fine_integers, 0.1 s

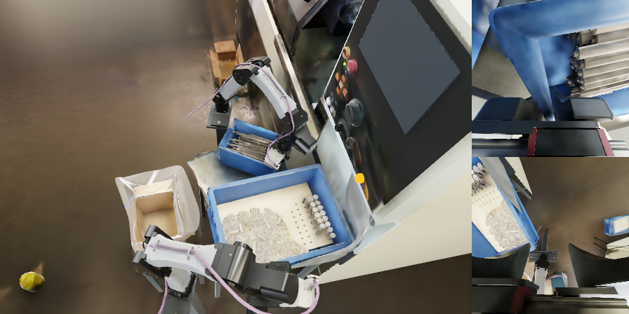R 268 -440 310, 46 0 -89, 3 -100 1, 87. L 281 170 49, -21 -11 -97, -92 37 16, 18. Camera 216 -602 1223, -8 53 -85, 99 15 0
26806,-43956,31039,30478,540,7406,8700,28126,17020,4944,16465,-23918,-394,1812

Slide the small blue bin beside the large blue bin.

26810,-43952,31051,30476,544,7416,8700,30325,17402,7374,16908,-24609,551,3998
